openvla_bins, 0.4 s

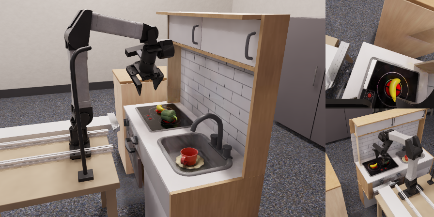R -63 -76 1096, -21 57 79, 83 -33 46, 74. Camera 491, 0 -93 -36

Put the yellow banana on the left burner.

done
